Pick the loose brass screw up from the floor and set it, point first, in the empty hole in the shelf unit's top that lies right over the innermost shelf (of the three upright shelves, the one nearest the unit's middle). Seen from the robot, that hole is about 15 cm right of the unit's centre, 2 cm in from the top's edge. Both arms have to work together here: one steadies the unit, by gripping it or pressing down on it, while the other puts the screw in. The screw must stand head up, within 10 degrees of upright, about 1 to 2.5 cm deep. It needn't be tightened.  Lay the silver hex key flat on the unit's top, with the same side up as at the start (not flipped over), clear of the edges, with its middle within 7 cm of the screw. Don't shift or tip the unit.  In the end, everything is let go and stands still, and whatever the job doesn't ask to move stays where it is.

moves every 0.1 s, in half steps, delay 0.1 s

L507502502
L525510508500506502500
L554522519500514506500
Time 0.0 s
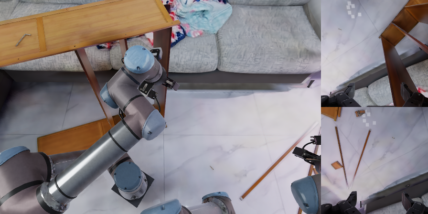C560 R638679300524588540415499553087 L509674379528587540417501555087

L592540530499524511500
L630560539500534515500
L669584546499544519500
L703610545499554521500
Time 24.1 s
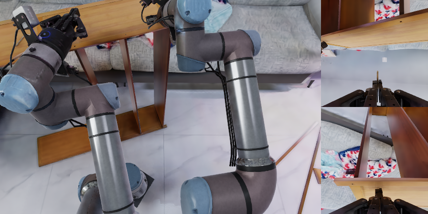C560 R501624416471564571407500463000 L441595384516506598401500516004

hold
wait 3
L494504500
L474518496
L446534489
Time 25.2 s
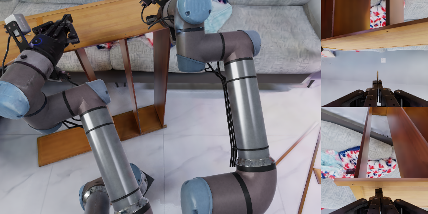C560 R501624416471564571407500463000 L433599382517506598401500517004

L462524481
L479514489
L488508495
L493506498
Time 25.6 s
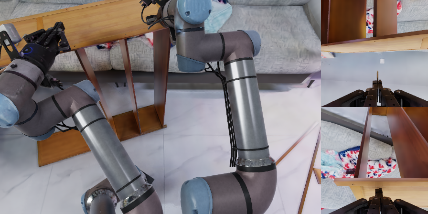C560 R501624416471564571407500463000 L428603379517506598401500517004

L496504499
hold
hold
hold
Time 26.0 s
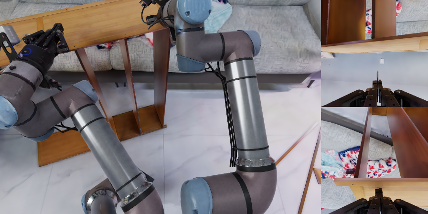C560 R501624416471564571407500463000 L427603379517506598401500517004

hold
hold
hold
hold
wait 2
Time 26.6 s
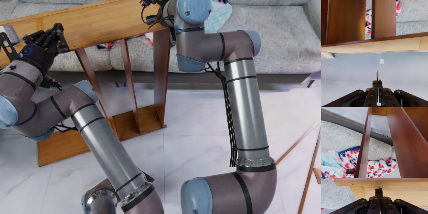C560 R501624416471564571407500463000 L427604379516506598401500516004

hold
L505528505
L516580514
L521608519
L519596516
L513570511
L508542506
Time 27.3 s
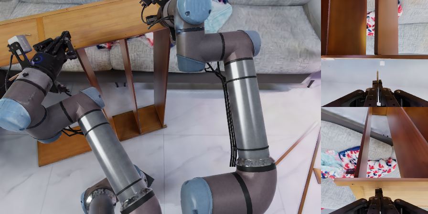C560 R501624416471564571407500463000 L429613381517506598401500517004

L503522503
L500510502
L500504500
hold
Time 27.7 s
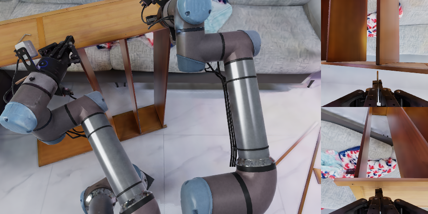C560 R501624416471564571407500463000 L430617381517506598401500517004

hold
hold
hold
hold
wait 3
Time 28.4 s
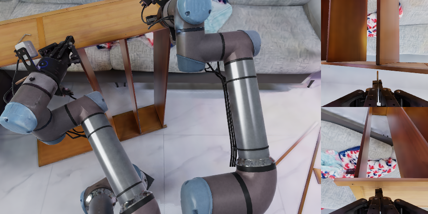C560 R501624416471564571407500463000 L430617381517506598401500517004

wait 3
L500504502
L500506502
L500506502
L500508502
L500508502
L500508500
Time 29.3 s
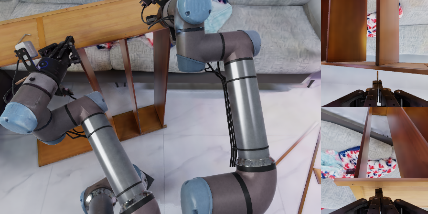C560 R501624416471564571407500463000 L430618381516506598401500516004

L500506500
L500506500
L500508500
L500506500
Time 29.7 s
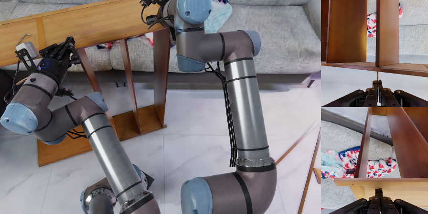C560 R501624416471564571407500463000 L430618381516506598401500516004

L500506500
L500508500
L500506500
L500506500
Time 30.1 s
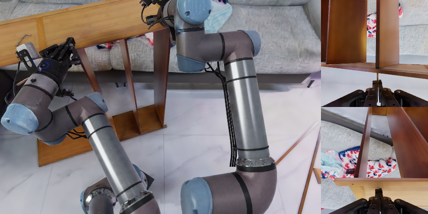C560 R501624416471564571407500463000 L430619381517506598401500517004

L500506500
L500508500
L500508500
L500508500
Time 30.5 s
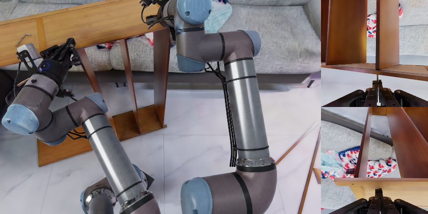C560 R501624416471564571407500463000 L430620381517506598401500517004

L500508500
L500508500
L500508500
L500508500
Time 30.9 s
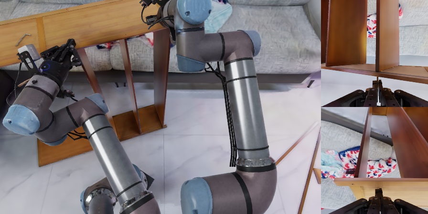C560 R501624416471564571407500463000 L430621381517506598401500517004

L501508498
L501508498
L501508498
L502508500
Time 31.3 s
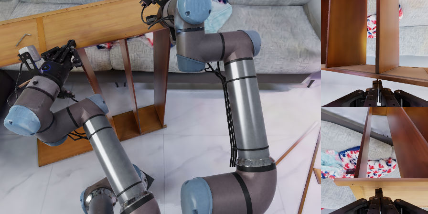C560 R501624416471564571407500463000 L430622381517506598401500517004

L500508500
L500508500
L500506500
hold
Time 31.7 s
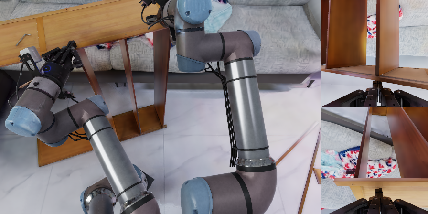C560 R501624416471564571407500463000 L430623381516506598401500517004

hold
hold
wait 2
L500500500500500500520
L500500500500500500520
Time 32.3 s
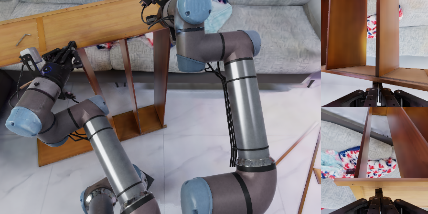C560 R501624416471564571407500463000 L430623381516506598401500517004

L500500500500500500520
L500500500500500500520
L500498500500500500510
hold
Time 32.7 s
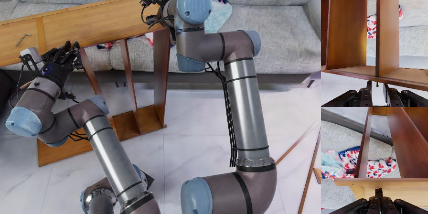C560 R501624416471564571407500463000 L430623381516506598401500517024

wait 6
R500500500
R500498500 L500498500
R502488500 L500494500
R503478497 L500492500
R511446477 L500468500500500500540
R520416456 L500444500500500500540
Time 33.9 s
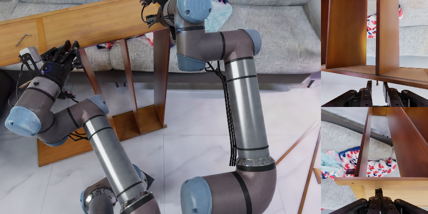C560 R501623415471565571407500463000 L430622381516506598401500517024

R531390428 L500424500500500500540
R540372407 L500410500500500500540
R533392419 L500428500500500500534
R524422440 L502450500500500500520
